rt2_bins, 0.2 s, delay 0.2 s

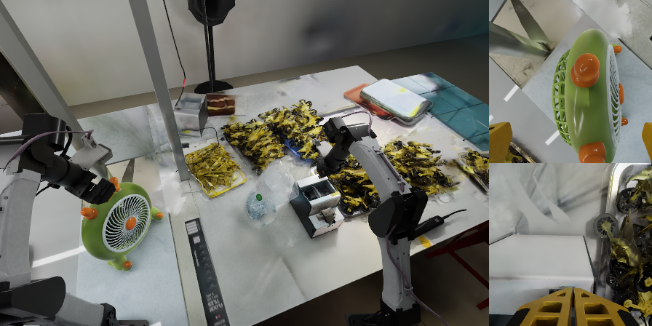R 467 -283 159, 17 7 -98, 34 -94 -1, 0. L 305 428 322, 40 -1 -92, -44 -88 -18, 94. Camera -78 44 852, 65 -4 -76, -2 -100 3

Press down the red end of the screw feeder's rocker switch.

0 119 128 147 129 123 127 219 128 128 128 128 128 128 0
